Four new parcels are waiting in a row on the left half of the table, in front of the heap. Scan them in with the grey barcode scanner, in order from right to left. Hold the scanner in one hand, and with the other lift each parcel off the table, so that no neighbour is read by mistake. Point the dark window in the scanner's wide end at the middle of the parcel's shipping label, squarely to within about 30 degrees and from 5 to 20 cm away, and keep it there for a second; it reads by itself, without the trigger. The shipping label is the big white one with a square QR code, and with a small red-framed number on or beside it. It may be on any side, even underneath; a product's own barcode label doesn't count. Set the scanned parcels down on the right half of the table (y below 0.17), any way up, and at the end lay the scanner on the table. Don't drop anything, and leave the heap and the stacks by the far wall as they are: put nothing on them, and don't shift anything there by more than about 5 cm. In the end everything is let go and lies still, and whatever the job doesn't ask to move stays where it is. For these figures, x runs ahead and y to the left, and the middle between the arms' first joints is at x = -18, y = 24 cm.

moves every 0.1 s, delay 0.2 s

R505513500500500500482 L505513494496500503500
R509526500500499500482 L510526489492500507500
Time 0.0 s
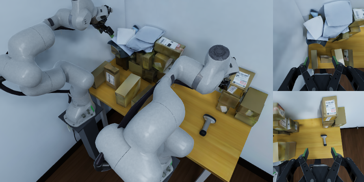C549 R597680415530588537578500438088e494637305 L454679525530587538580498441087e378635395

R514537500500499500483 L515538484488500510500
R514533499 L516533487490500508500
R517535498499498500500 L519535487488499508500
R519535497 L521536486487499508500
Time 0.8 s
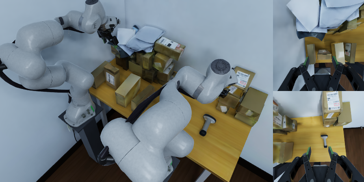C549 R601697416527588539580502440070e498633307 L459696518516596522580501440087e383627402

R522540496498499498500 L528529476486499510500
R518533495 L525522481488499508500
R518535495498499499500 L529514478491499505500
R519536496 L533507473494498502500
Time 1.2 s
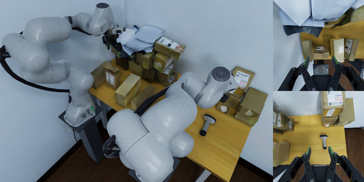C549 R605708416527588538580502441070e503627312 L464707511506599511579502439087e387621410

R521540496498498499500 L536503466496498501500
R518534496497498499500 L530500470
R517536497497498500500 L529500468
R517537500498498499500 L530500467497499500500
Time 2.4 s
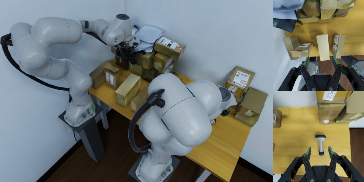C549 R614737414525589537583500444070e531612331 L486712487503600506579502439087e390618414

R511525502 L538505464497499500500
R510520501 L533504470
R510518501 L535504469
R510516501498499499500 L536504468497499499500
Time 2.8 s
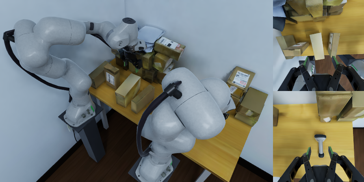C549 R616746414524589538583501444070e542611337 L495713477501600505579502438087e392617417

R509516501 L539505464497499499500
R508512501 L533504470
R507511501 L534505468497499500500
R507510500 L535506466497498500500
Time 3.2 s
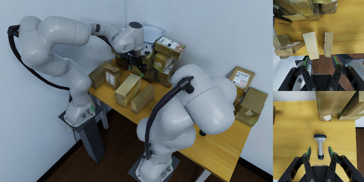C549 R616750415523590537584501445070e548612340 L502714469501600505578502438087e395615419

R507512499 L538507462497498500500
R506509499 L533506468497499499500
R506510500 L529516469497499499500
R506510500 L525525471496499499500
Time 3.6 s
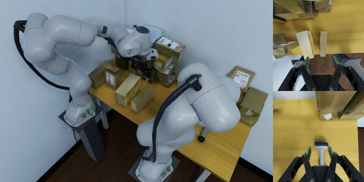C549 R616754415523590537584501445070e554613342 L510716460500600505578503437087e401613422

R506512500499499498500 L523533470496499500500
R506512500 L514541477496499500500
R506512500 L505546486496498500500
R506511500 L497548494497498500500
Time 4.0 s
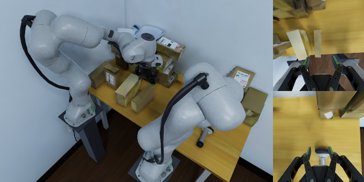C549 R617758415523590537584501446070e559614344 L516723453500600503577502437087e407612426

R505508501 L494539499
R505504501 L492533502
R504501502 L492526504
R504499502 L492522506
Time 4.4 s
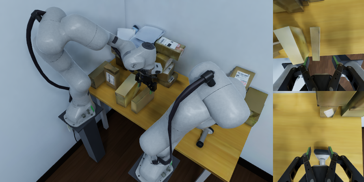C549 R617761414523590536584500446070e563615347 L514736452499600500578501437087e413610430

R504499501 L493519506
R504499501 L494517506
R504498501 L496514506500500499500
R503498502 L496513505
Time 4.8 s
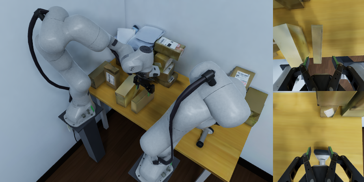C549 R617761414523590536584500446070e564615347 L511741453499600501578501438087e415610432

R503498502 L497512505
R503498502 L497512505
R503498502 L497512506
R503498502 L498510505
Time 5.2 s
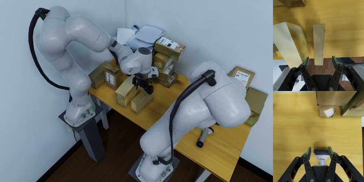C549 R617761414523590536584500446070e564615347 L510744454499600500579501438087e416610432

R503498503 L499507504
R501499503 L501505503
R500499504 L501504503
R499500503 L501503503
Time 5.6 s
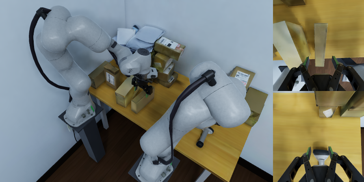C549 R618761414524590536584499446070e564615347 L509745454499600500579501438087e416610433

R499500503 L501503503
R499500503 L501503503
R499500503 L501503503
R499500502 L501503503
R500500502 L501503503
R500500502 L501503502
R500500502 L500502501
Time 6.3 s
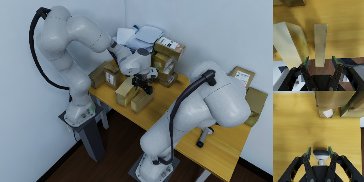C549 R618761414524590536584499446070e564615348 L509746455500600500578500438087e417610433

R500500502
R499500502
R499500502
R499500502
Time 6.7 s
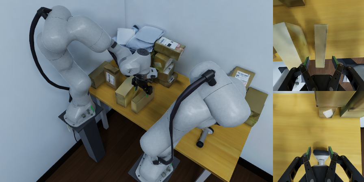C549 R618761414524590536584499446070e564615347 L509746455500600500578500438087e417610433

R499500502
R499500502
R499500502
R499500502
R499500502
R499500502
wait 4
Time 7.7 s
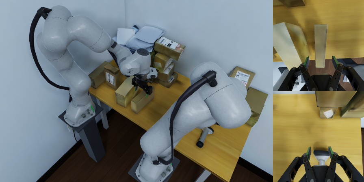C549 R618761415524590537584500446070e564616347 L509746455500600500578500438087e417610433

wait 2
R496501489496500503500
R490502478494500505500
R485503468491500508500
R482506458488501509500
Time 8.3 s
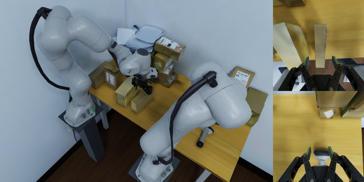C549 R617760415522590537584501446070e562615345 L509746455500600500578500437087e417610433

R480509454486500509500
R478514454485501508500
R477517458485501508500
R478519468487501506500
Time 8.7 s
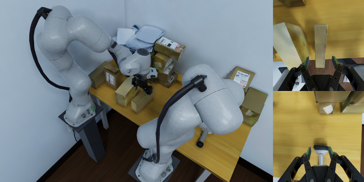C549 R616758407516593533585504447070e554613341 L509746455500600500578500437087e417610433

R479520472488502507500
R479520474489502507500
R479520475489502507500
R480519474489502507500
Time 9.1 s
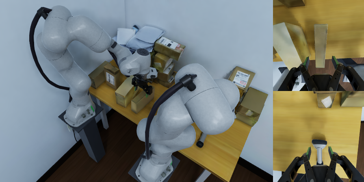C549 R614758403514595529585504447070e549612340 L509746455500600500578500437087e417610433

R480519475489502507500
R479519475490502507500
R479519476490502507500
R480518479491502506500
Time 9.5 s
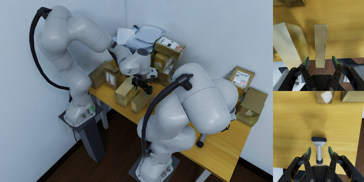C549 R613758399512596525585504447070e546611340 L509746455500600500578500437087e417610433

R481518482492502506500
R481517485493502505500
R481517486493501505500
R481517486493501505500
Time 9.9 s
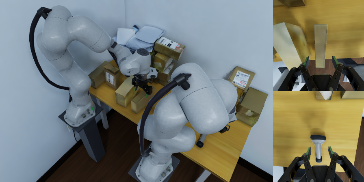C549 R612759398511597524584503447070e545611340 L509746455500600500578500437087e417610433

R482517486493502505500
R482517486493502505500
R482517486493502505500
R482517486493502505500
R482517486493502505500
R482517486493502505500
R485515487494502505500
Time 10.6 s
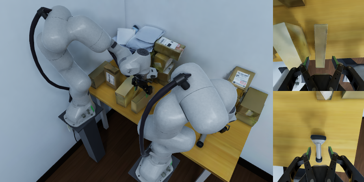C549 R611759397510597523585503447070e545611341 L509746455500600500578500437087e417610433

R491511490495502503500
R497507494497501502500
R500503497
R501502498
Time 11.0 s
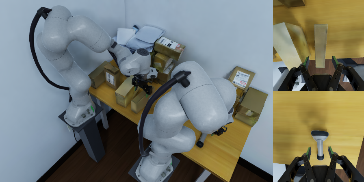C549 R608762395507598519584504446070e546611342 L509746455500600500578500437087e417610433

hold
hold
R501508499
R501515499500500499500
R501520499
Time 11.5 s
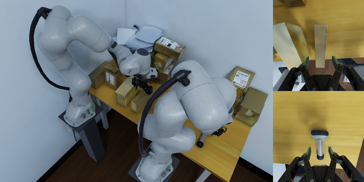C549 R607763394507598518584504446070e547611344 L509746455500600500578500437087e417610433

R503523499500499497500
R503522498499499496500
R505520498499499495500
R505518499500499495500e531509517 L501510500500503501500
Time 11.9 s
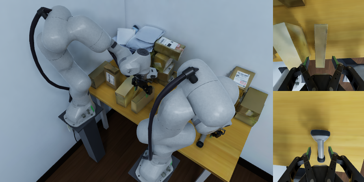C549 R606768394506598520584505446070e553612347 L509746455500600500578500437087e417610434

R505518498500499495500e532511512 L501520500500505501500
R505517498501500495500e535513507 L501529499499504501500
R503517500503500494500 L501535498498502500500
R500514503503499496500 L501531498
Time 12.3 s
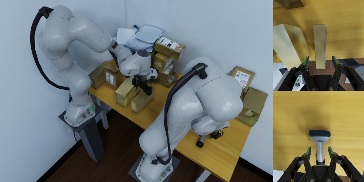C549 R608773393511598518584501446070e560614352 L509750455500600502575501434087e420610436

R496513504504499499500 L501525498
R496511502503500501500 L501514499
R498508500 L501506500
R500505499 L501500501
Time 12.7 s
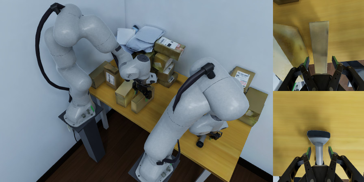C549 R608775394514597520584499446070e565616353 L509758455500600500575500433087e427611442

R501503500 L501497501
R501503500501500499460 L501496501501499500460
R501503500501500499460 L501496501501499500460
R501503500501500499460 L501496502501499500460
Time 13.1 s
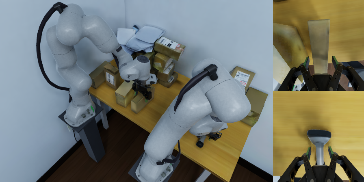C549 R607776394513597520584500446070e566616352 L509759455500600499575500433087e428611444

R501503500501500499460 L501496502501499500460
R501503500501500499462 L501496502501499500460
R500503501501500500468 L501496502501499500460
R500503501501500500468 L501496502501499500460
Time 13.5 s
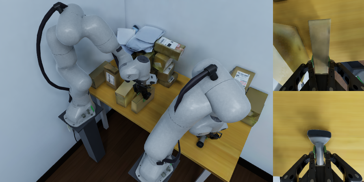C549 R608775394514597520584499446032e567616352 L509759454500600499575500433049e428611444

R500503501501500500468 L501496502501499500460
R500503501 L501496502
R500503501 L501496502
R500503501 L501496502
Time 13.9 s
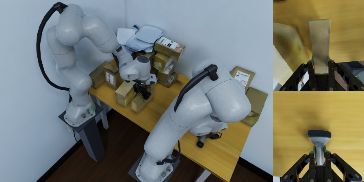C549 R608775394514597520584499446032e567616352 L509759454500600499575500434049e428611444

R500503501 L501496502
R499499501501500502490 L503482500
R499495501500500504490 L505467498
R499492501499500505490 L505459497
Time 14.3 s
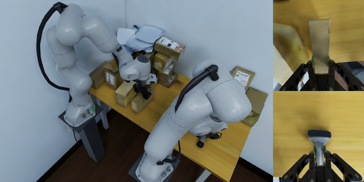C549 R608775394514597520584499446032e567616352 L510759455500600499575500434049e427611443

R501486499498500504490 L513456489
R504481496497500503490 L519457481
R504483491495501502490 L516469480
R503483484493501502490 L519476476498504500490
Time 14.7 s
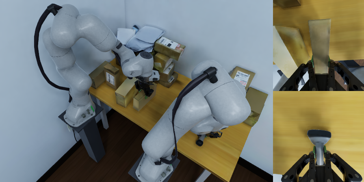C549 R607773397510596524585504447032e563615349 L514748454499600501576502435049e424610439

R502484481492501502490 L521481475498505500490
R505478476493493503490e456490486 L524486474497510500490
R508473471495486503490e454494467 L528490474498514500490
R511468465496479503490e454500451 L529495474497517501490
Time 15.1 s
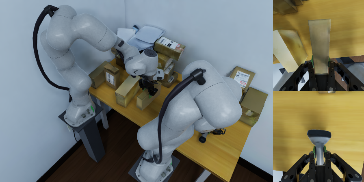C549 R610766398511596525585504448032e554613344 L520741449500600502572501431049e422610436

R514462463499476503490e453505438 L531499473496519502490
R513458466503475503490 L532502473496520503490
R507460472506474504490 L533503473495521503490
R499466476505473504490 L534503473495521503490
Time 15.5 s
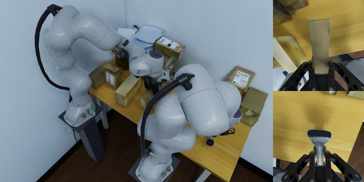C549 R617757388506597523594502467032e544613335 L528738443502600505561503421049e425611439

R495472476504473504490 L534503473495521503490
R494478475502474504490 L537502470495523503490
R494481473501474504490 L540501467496526503490
R492488478499481504490 L533502472496521503490
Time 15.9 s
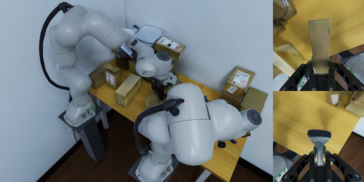C549 R621746382499595532600503494032e535617319 L537737437502600504545503411049e433612445

R492489478498481504490 L535503471496521503490
R492490479498480504490 L536504471496523503490
R491493482497483504490 L530504476496520503490
R493492481498482504490 L533504474496521503490
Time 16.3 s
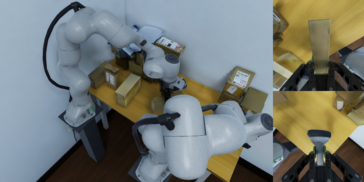C549 R622741378494594534599502512032e533620313 L545736431502600504529503404049e440615450

R493491481498480505490 L537505473496523503490
R492494484498483505490 L530505478497520503490
R493493483498482505490 L534506475497521503490
R493492482498480504490 L537507474497523504490
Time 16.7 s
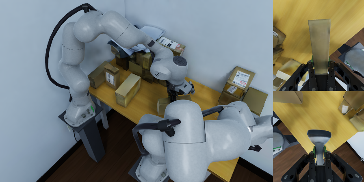C549 R623737373487593535595502532032e533622309 L556734425502600503507503400049e449619454

R492495484498483504490 L531508478497520504490
R493494484498482504490 L535508476497521504490
R493494484498480504490 L538509474498524503490
R492495486497483504490 L531509478498520503490
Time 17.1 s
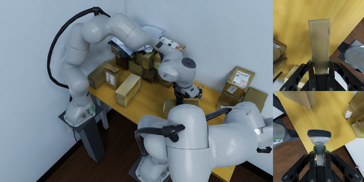C549 R624734371482592534589500546032e535623307 L563733420502600502491503400049e457624456

R493495486497483504490e511510488 L533509476498520503490
R492496486497483504490e511510488 L531509477498520503490
R492497486497483504490 L531508478498520503490
R492497487497485503490 L528509479498519503490
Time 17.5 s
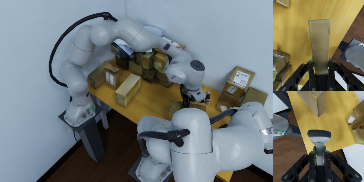C549 R624732369476591533580499561032e538625305 L572733415502600502474503404049e464630456

R492498488497487503490 L524510481498516503490
R492499489496489503490 L520510483498514503490
R492500489495491503490 L516510485498512503490
R492500489495492504490 L514510487499511503490
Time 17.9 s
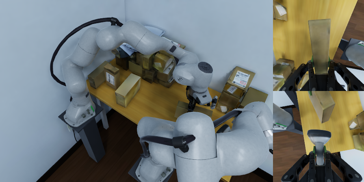C549 R624731368471590532569496572032e541627303 L580732410502600502459502409049e471637455

R492500489495493504490 L512510488499510503490
R492500488495494504490 L511510488499510503490
R492500488495494503490 L510510488499510503490
R492499488496488503490 L507511489499532503490
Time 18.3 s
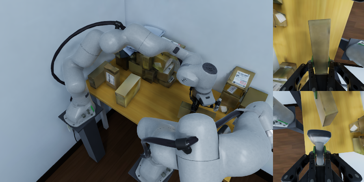C549 R624731367469590531564496576032e542627303 L584732409502600501453502412049e474640454

R492499488497481503490 L504511491499554503490
R492499489496484503490 L501511491499571503490
R494499490495490503490 L500511491499578503490
R494500490494495503490 L499510491499580504490
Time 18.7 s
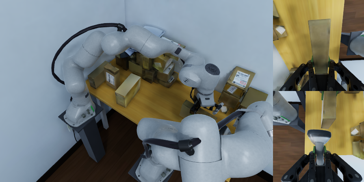C549 R624731367466590528554494584032e544628302 L586732408502600503422503438049e476642453

R493500489494497503490 L498510491498581504490
R492500488494498503490 L498510491498582504490
R492500488494499503490 L498510491498582504490
R493500488493499503490 L497511491498559504490
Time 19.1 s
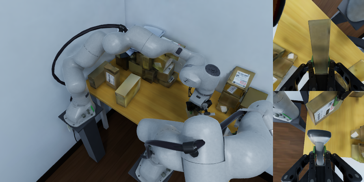C549 R624730367465589528551493586032e546629302 L586732408503600503400503503049e477644455

R493500488493499503490 L497511491497535504490
R493500488493499503490 L496510490497517503490
R492500489493499503490 L496510490497510503490
R492500489493499503490 L496509490497507503490
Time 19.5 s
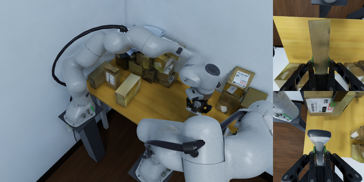C549 R624730367465589528551493586032e546629302 L587733409503600502417501555049e478646457

R494500492494500502490 L496510490498506503490
R495499493495500502490 L496510491498505503490
R495499494495500502490 L496510491498505503490
R495499494495501502490 L496510491497505503490
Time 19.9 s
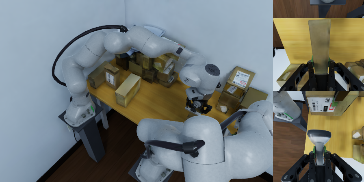C549 R624731366464590526550495587032e546629302 L587732408503600502417501556049e478646458

R494499494495500502490 L496510491497505503490
R494499494495501502490 L496510491497505503490
R494499494495501502490 L496510491497505503490
R494499495496501502490 L496510491497505503490
R494499495496501502490 L496509492498504503490
R494499494496501502490 L497507494498503503490
R494499494495501502490 L499503496
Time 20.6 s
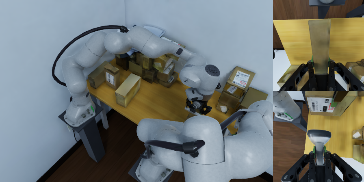C549 R624731366464590526550495587032e546629302 L586734407502600501419501559049e478647458

R494499494495501502490 L500500498
R494499494495501502490 L500498498
R494499494495501502490 L500498498
R494499494495501502490 L499499498
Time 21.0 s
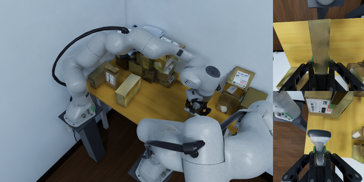C549 R624731366464590526550495587032e546629302 L586735407500600500420500560049e479648458

R495499496496501502490 L499499498
R497498498497501501490 L499500498
R499498500 L499500498
L499500498
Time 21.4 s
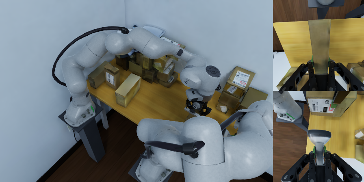C549 R623731364463590523550499586032e546629301 L586735407500600500420500560049e479648458

L499499498
L499499498
L499499497
L499499497
L499500497
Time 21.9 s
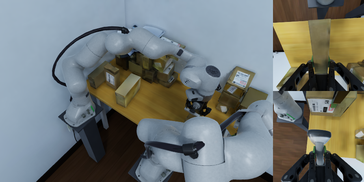C549 R623731364463590523550499586032e546629301 L586735407500600500420500560049e479648458

L499500498
L499500498
L499500498
R493509505500500499490 L499500498
R486518510499499497490 L499500498
R481525515499499496490 L499500498
R479528517499500495490 L500500498
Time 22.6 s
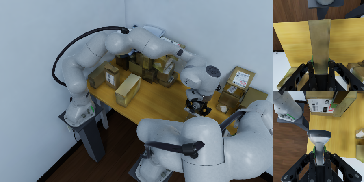C549 R622731364463590521550500587032e545629301 L586735407500600500420500560049e479648458

R480526515500501495490
R485518509501501496490
R488515506501501497490
R490513505501501497490
